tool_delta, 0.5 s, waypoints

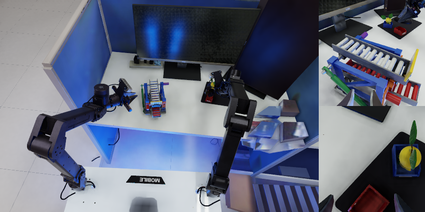R 329 863 698, -27 78 56, 93 5 37, 59. L -106 762 578, 78 31 55, 57 3 -82, 16. Camera 946, 2 83 56, 100 -3 0

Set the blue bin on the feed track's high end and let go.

R513559531495494496499 L504495497504504499501
